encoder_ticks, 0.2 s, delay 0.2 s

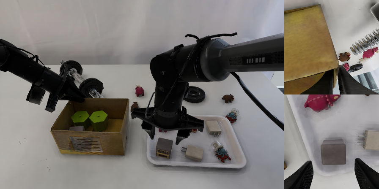R joints 38 111 -77 -1 55 55, 315 -71 80, 14 -3 -99, -27 -96 -1, 57. L joints -1 126 -93 -52 67 -55, 458 184 95, 17 -66 -73, 96 -5 27, 6. Camera -8 -16 457, 80 1 -60, 0 -100 -1
2479,3311,1176,2035,2677,2674,57,2042,3480,993,1458,2813,1421,6

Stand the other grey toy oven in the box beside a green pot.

2473,3354,1203,2038,2611,2677,58,2042,3480,993,1458,2813,1421,1
